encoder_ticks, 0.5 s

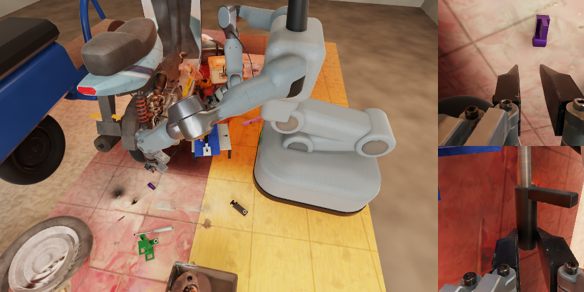R joints 22 65 -135 102 49 -22 54, 462 -185 173, 73 21 -65, 61 21 76, 15. L joints -23 -44 102 -71 75 -32 0, 548 342 170, 22 -10 -97, 34 94 -2, 17. Camera 63 880 1126, 16 -63 -76, -97 -25 0
2301,2782,510,3214,2607,1799,2666,15,1786,1547,3212,1243,2898,1688,2050,17

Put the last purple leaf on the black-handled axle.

2301,2782,510,3214,2607,1799,2666,0,1922,1425,3239,1494,2936,1769,1912,17
